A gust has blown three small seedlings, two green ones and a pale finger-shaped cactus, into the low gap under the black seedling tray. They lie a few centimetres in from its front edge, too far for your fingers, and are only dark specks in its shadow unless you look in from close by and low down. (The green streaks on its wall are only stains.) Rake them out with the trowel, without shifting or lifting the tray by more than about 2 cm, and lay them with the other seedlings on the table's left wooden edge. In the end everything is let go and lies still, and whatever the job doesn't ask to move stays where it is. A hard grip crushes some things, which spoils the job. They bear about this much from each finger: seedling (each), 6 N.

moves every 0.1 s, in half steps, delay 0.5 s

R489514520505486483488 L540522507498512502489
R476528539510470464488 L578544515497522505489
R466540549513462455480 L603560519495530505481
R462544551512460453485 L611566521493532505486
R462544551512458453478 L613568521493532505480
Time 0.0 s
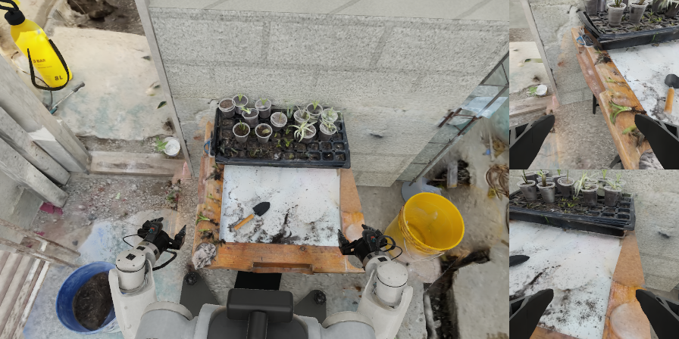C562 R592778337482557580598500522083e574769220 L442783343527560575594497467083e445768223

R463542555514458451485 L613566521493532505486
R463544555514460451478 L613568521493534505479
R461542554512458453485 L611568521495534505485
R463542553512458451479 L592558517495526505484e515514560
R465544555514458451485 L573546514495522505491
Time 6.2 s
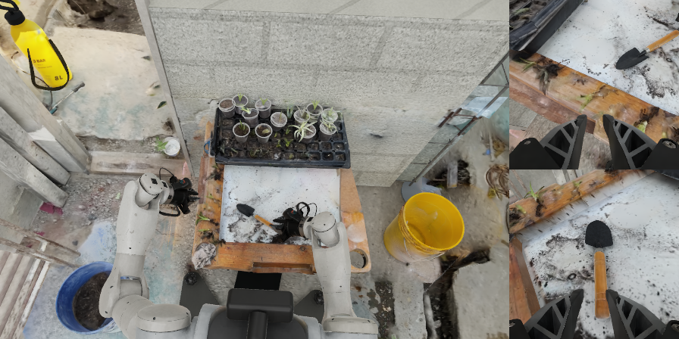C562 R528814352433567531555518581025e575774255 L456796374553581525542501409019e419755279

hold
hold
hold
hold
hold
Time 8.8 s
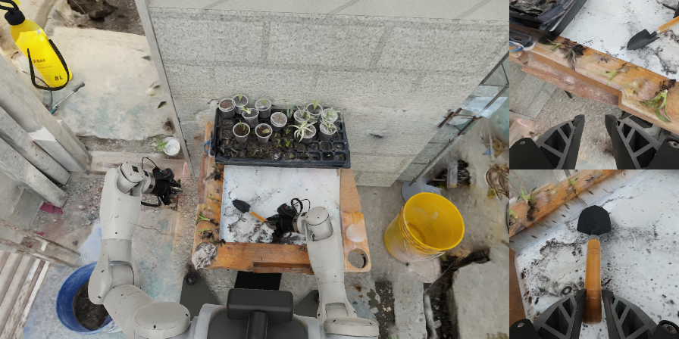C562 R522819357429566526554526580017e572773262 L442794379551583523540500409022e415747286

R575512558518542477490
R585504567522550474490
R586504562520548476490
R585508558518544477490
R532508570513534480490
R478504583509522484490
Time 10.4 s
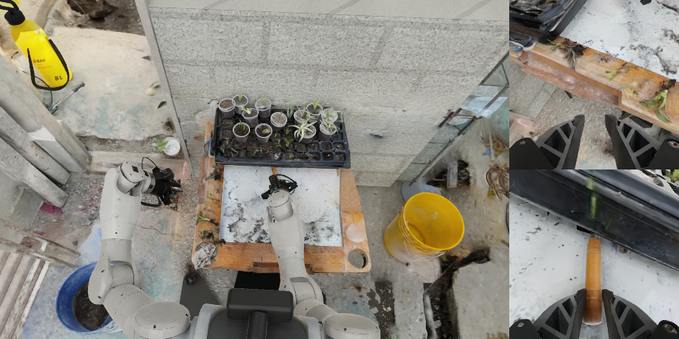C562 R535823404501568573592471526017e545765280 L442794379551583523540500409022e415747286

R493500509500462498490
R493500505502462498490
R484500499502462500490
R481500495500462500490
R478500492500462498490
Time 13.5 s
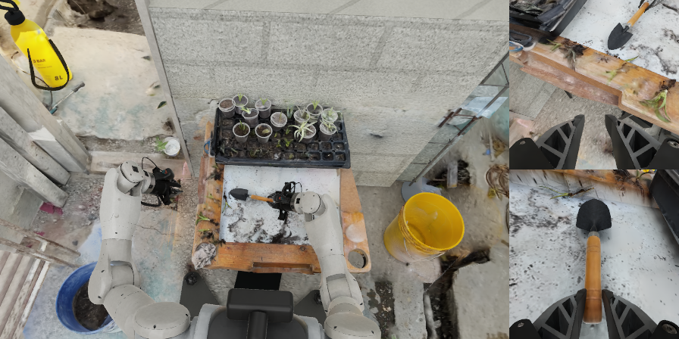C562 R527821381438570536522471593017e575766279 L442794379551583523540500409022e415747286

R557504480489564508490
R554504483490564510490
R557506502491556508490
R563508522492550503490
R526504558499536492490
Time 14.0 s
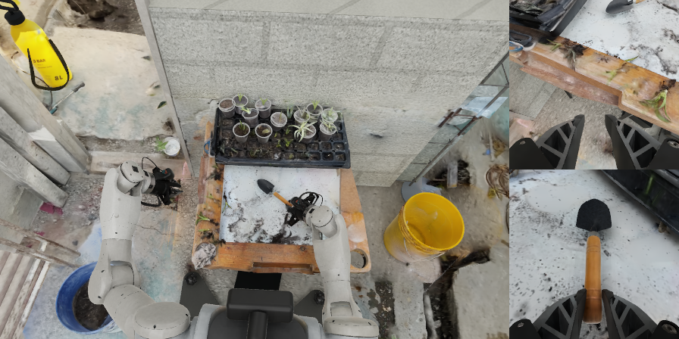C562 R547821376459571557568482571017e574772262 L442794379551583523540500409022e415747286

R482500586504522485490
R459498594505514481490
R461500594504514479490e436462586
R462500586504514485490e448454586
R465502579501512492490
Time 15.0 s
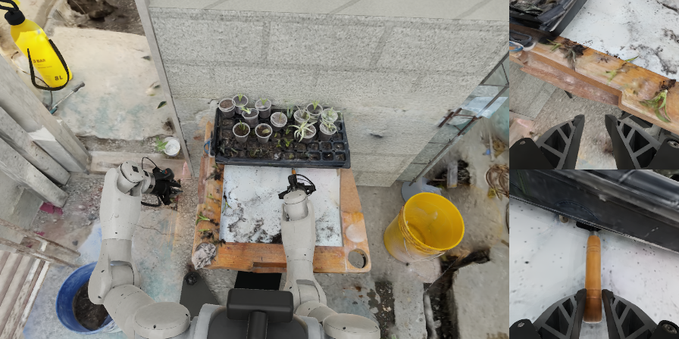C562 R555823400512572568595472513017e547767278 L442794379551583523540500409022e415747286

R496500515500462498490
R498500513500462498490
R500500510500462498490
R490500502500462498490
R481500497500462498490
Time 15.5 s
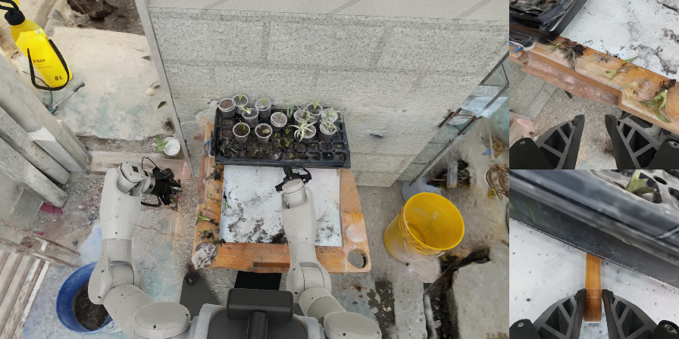C562 R551823409501573568591472529017e552761289 L442794379551583523540500409022e415747286

R477502494500462498490
R481500493500464498490
R480500487500462498490
R479500483500462498490
R477502475500462498490
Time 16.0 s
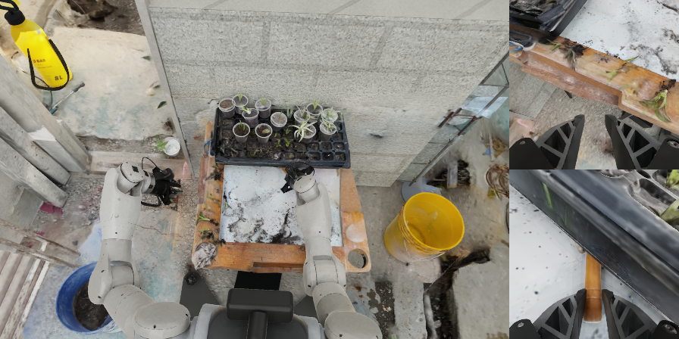C562 R548823411477573564575472560017e562758294 L442794379551583523540500409022e415747286

R473500470502462498490
R473502460500462498490
R474502454500462498490
R486502442500476498490
R492502430500488500490
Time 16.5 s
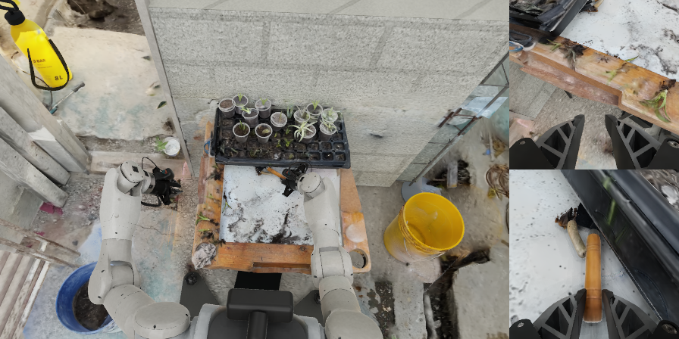C562 R540823407456573552550472582017e567753298 L442794379551583523540500409022e415747286

R496508417
R499508413
R504504438
R506504466
R521496503
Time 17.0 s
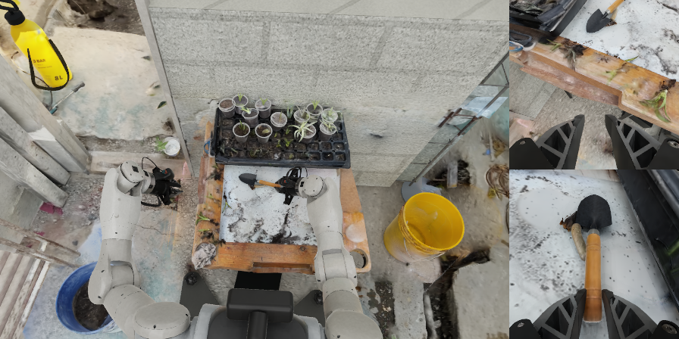C562 R534823395443573537524471593017e570755295 L442794379551583523540500409022e415747286

R531488527
R525488526
R508494511
hold
hold
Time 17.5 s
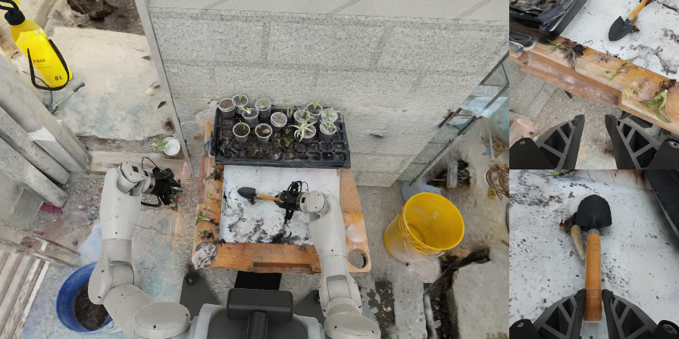C562 R534823382442573536522471593017e574766281 L442794379551583523540500409022e415747286

hold
R534500486500520500490
R566498472498540500490
R587502461498556500490
R588502458498564500490
R582504457498566502490
R572502461498564502490
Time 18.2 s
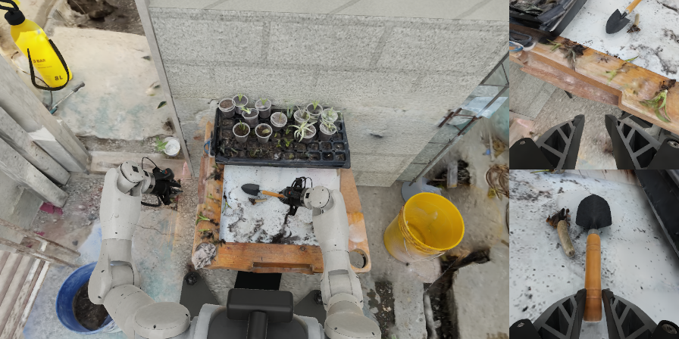C562 R538821385444573538525471593017e575765282 L442794379551583523540500409022e415747286

R563502467498564502490
R558502474498566502490
R549504479498566502490
R548504486498566502490
R550506520498544502490
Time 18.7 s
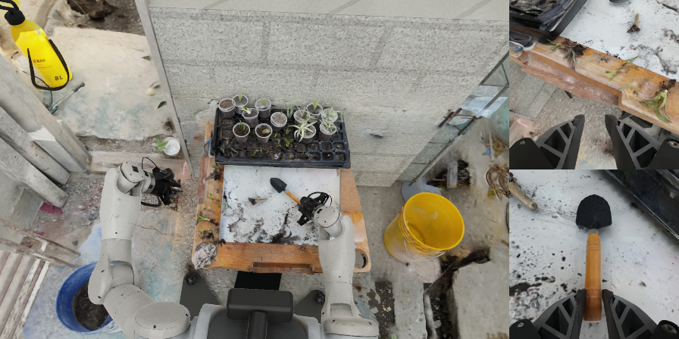C562 R560821376470574560569474567017e573773261 L442794379551583523540500409022e415747286

R558506553498524500490
R539500583499512496490e491482589
R506500596501504496490e488474595
R485500602502500498490
R491500599501500496490
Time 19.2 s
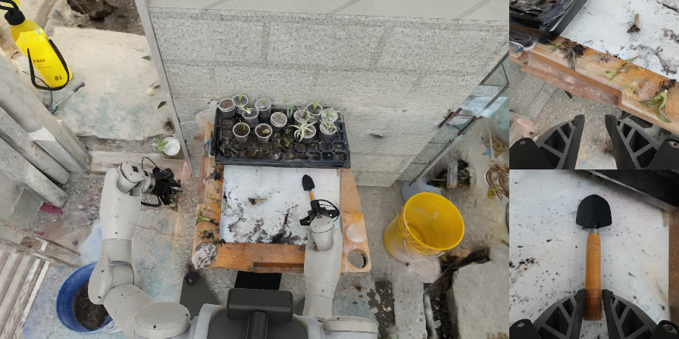C562 R574823372507575566595475519017e556775255 L442794379551583523540500409022e415747286

R489500579
R492500560498500498490
R494500538496484499490
R494500521494468499490
R502500514495464497490
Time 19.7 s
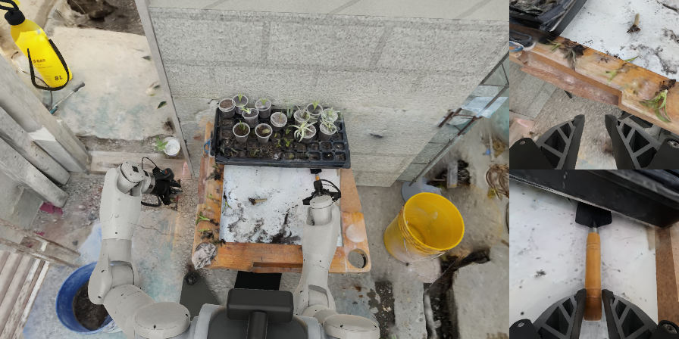C562 R580824393515575565595472511017e554769275 L442794379551583523540500409022e415747286

R496500515500462498490
R500500514500462498490
R504500513500462498490
R507500515500462498490
R509500515498464498490
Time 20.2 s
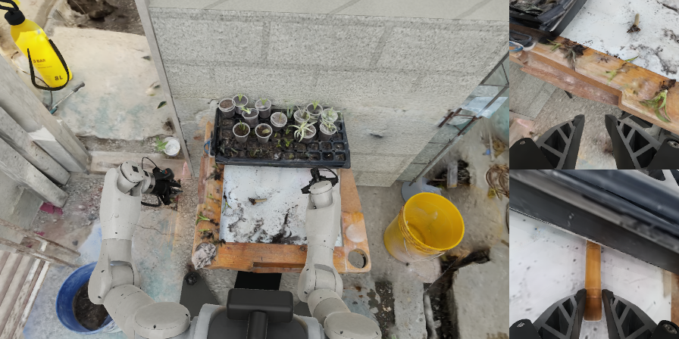C562 R577824405505576565592472526017e560762288 L442794379551583523540500409022e415747286

R494500503498464498490
R479500494498462498490
R468502481498462498490
R465502472498462498490
R466504465499462496490
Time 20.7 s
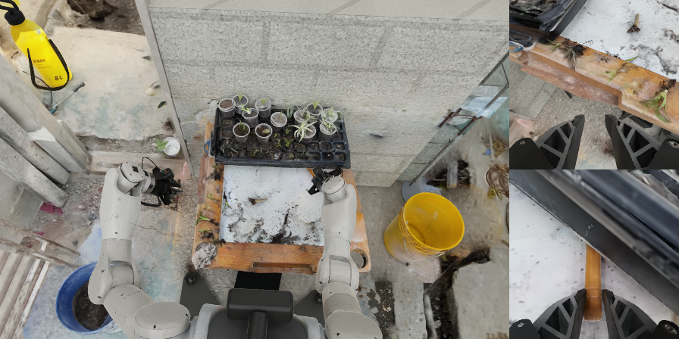C562 R577824409483576563577471557017e572757293 L442794379551583523540500409022e415747286

R467504461499462496490
R473504450497468496490
R478504441497476496490
R488506429500486498490
R496506417
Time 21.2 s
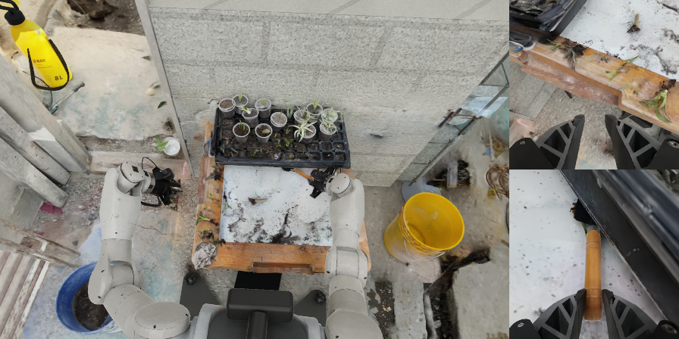C562 R569823405462576552552471580017e577752297 L442794379551583523540500409022e415747286

R503506412500502498490
R501504413
R504504440
R509502470498500498490
R523492502
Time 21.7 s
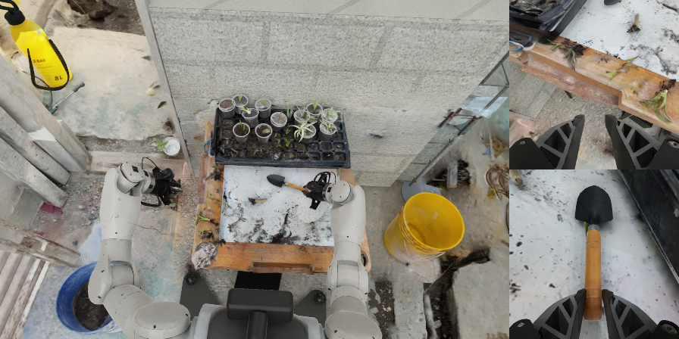C562 R563823391453577542533471590017e579759288 L442794379551583523540500409022e415747286

R535486524
R526488524
R510494508
hold
hold
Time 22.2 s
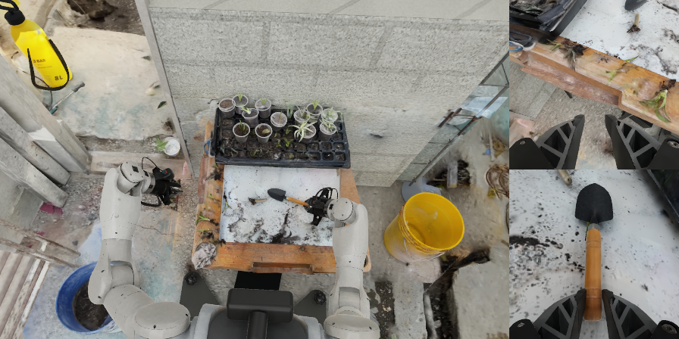C562 R564823377454578542533471590017e580768273 L442794379551583523540500409022e415747286

hold
R500476488498498500490
R498454476494498501490
R453468461488494500490
R404494448482490503490 Le482480499
R374506439478486504490e488508490 Le477476498
R378506438476486504490e495502495 L496502499
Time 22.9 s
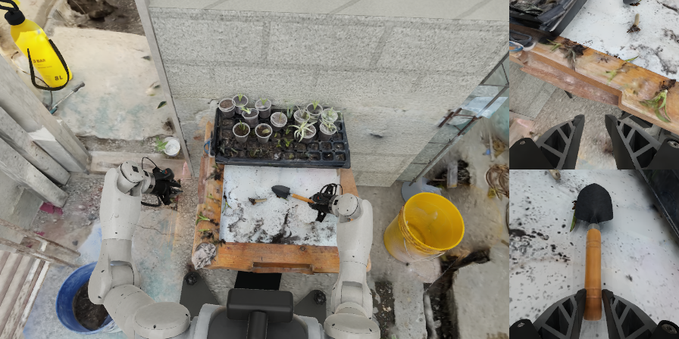C562 R568821379454579541533472590017e582766275 L442794379551583523540500409022e415746286

R384508439478484502490 L540512499498506500500
R382508441478486504490 L577522501498510502500
R423524463486492502490 L608526502498514502500
R465540486496496501490e511496504 L614528503499514504500e523500528
R493534495498500500514e527492505 L618530502499516506500e528496534
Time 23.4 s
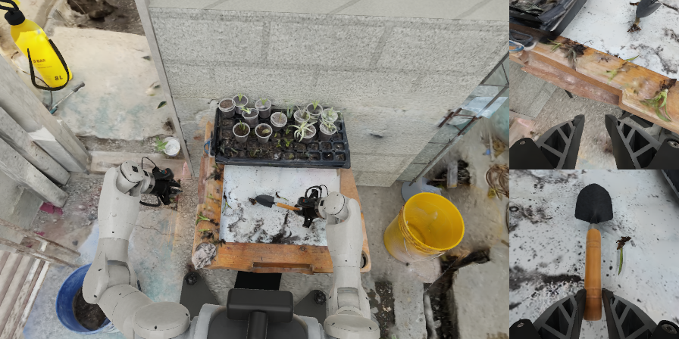C562 R549817367449582526527487595017e580768273 L442794379551583523540501408022e413744286

R503518495498498498505 L616532500499516506500
R500504502500500498507 L616532500497514505500
L611536499497514505500
R502500502e521492504 L610536501499512506500
R502496502e525490506 L610538501497512507500
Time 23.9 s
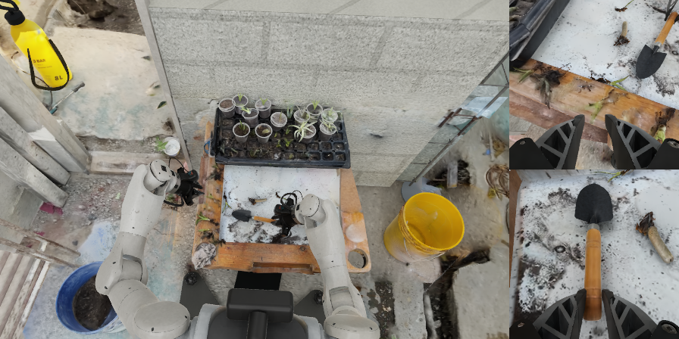C562 R530822357446583511520499598017e577769273 L465800380550585517531500405022e421747291

R526466496 L602542501497508505500
R539432491 L594548502
R544430496 L565542501
R536442496e561472502 L545532500
R518468497e547476502 L511520504
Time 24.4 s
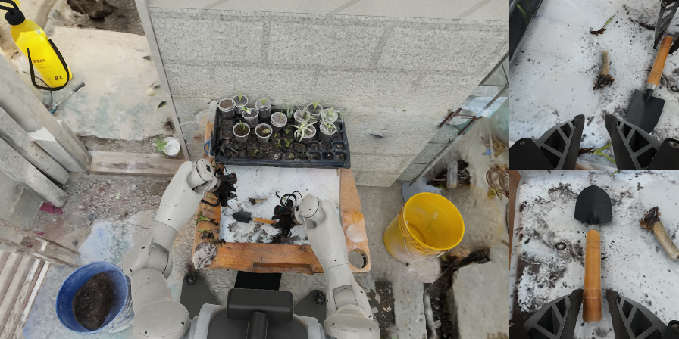C562 R530823357446583511520500598025e582767274 L496808381548587509518500402022e437750300

R508492501 L496510501
R495502497 L487506504
L489504504
L494504501
L496502501
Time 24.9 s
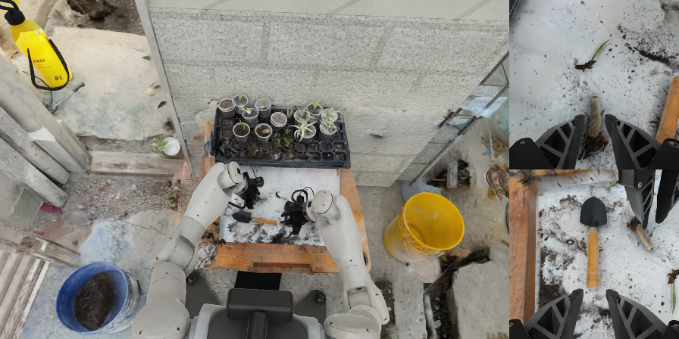C562 R539810356446583511520500598025e591764273 L517816381547588507516499401022e453750305

hold
hold
hold
hold
L500524500
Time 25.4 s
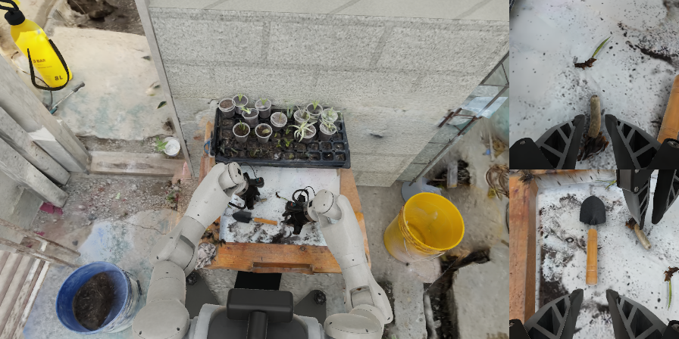C562 R539809355446584511520500598025e593762273 L517817381547588507516499401022e453750306

L500548498502498500500
L501546494
L501530494
L502512500500500500488
L500504498498500500488
L502502498498500500494
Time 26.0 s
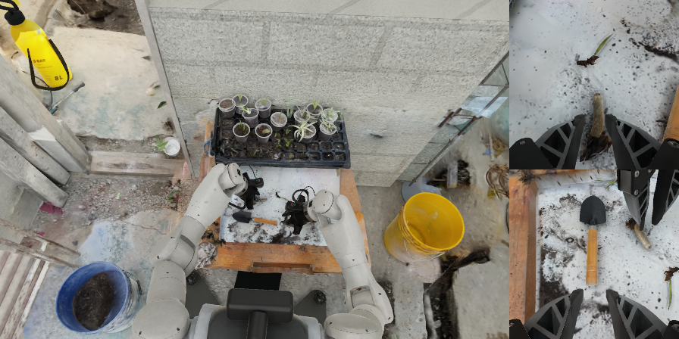C562 R539809355446584511520500598025e593762273 L516820382547588508516501401022e453750306

hold
hold
hold
L498482500
L496464499
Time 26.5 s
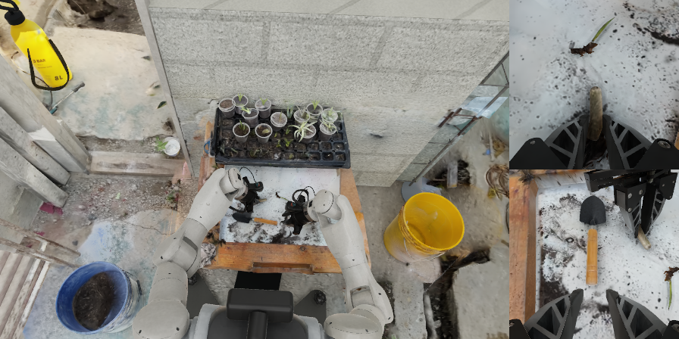C562 R539809355446584511520500598025e593762273 L516825381546588508517500401013e455751305

L474440504
L458424503
L470448505
L498480502
L506498497
hold
